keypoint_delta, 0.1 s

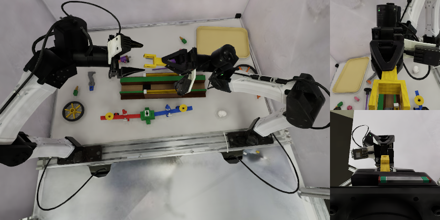R -9 486 351, -94 -30 -15, -33 90 26, 17. L -82 458 341, 94 30 17, 7 31 -95, 71. Camera 885, -1 93 36, 100 2 0

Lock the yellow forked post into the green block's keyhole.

R501499500494514505506483496 L501502500499501494500499503
